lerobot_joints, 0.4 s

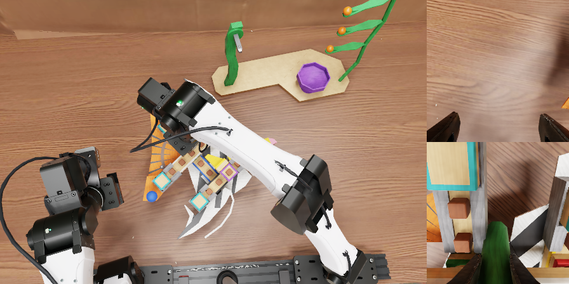R joints 51 131 130 -85 8 8, 325 84 164, 20 -1 -98, 64 -75 14, 22. L joints 14 48 44 -56 2 2, 214 294 177, 48 8 -87, 17 -98 0, 61. Camera 44 46 888, 34 -2 -94, -6 -100 0
{"right_j1.pos": 50.7, "right_j2.pos": 130.6, "right_j3.pos": 130.0, "right_j4.pos": -85.1, "right_j5.pos": 7.9, "right_j6.pos": 8.4, "right_grip.pos": 23, "left_j1.pos": 13.6, "left_j2.pos": 48.1, "left_j3.pos": 44.3, "left_j4.pos": -55.9, "left_j5.pos": 1.8, "left_j6.pos": 2.1, "left_grip.pos": 65}

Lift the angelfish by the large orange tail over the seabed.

{"right_j1.pos": 55.5, "right_j2.pos": 112.1, "right_j3.pos": 112.0, "right_j4.pos": -70.0, "right_j5.pos": 26.5, "right_j6.pos": 5.7, "right_grip.pos": 0, "left_j1.pos": 13.6, "left_j2.pos": 48.1, "left_j3.pos": 44.3, "left_j4.pos": -55.9, "left_j5.pos": 1.8, "left_j6.pos": 2.1, "left_grip.pos": 64}
